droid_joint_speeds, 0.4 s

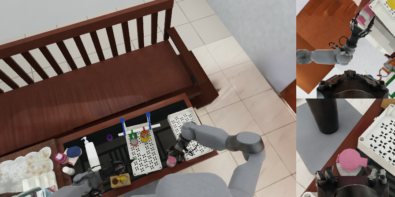R joints 2 56 -81 75 4 20 -53, 305 -94 49, -40 29 -87, 58 81 0, 77. L joints 60 -20 33 -95 90 24 -56, 282 139 265, 41 -91 1, 67 29 -69, 0. Camera 65 52 1461, 44 -1 -90, -3 -100 -1

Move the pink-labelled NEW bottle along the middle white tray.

[-0.02, 0.03, 0.00, -0.05, 0.01, 0.03, -0.01, 0.59, 0.00, 0.00, 0.00, 0.00, 0.00, 0.00, 0.00, 1.00]
